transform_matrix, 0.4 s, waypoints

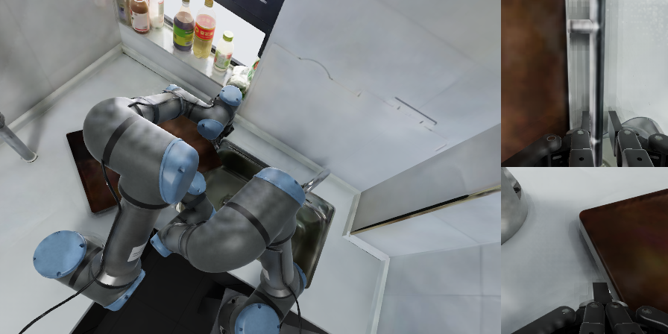R 208 244 216, -34 65 -69, 89 46 0, 0. L 611 59 210, 0 0 -100, 74 -67 0, 19. Camera 4 0 1210, 48 -11 -87, 31 -91 28
right matrix: -0.311 0.889 -0.335 0.208 0.611 0.457 0.646 0.244 0.728 -0.004 -0.686 0.216; gripper: 0.000
left matrix: 0.668 0.744 -0.004 0.611 0.744 -0.668 -0.003 0.059 -0.005 -0.001 -1.000 0.210; gripper: 0.019

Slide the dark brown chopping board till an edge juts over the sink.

right matrix: -0.102 0.989 -0.104 0.241 0.701 0.146 0.698 0.192 0.705 -0.002 -0.709 0.215
left gripper: 0.018
